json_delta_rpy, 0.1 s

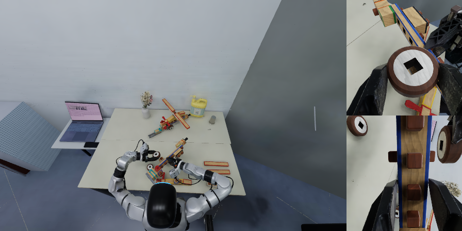R 282 2 198, 44 82 -37, 28 26 92, 31. L 301 84 228, 23 -91 -36, -89 -34 31, 51. Camera -57 -44 1066, 65 2 -76, 3 -100 -1

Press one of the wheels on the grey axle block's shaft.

{"right": {"grip": 0.00}, "left": {"position": {"x": 0.8, "y": -5.9, "z": 7.2}, "rotation": {"roll": -0.7, "pitch": -0.1, "yaw": -2.2}, "grip": 0.12}}
